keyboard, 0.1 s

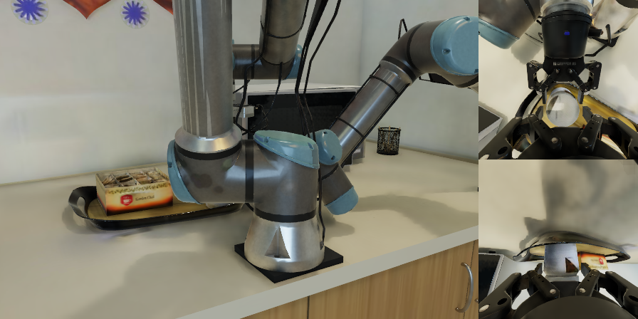R -40 304 1023, -73 41 54, -60 0 -80, 87. L -47 272 1029, 0 100 0, -60 0 -80, 87. Camera 372, 0 23 97, 100 0 0

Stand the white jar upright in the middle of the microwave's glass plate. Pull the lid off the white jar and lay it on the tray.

R> a1 f1 w1 L> f1
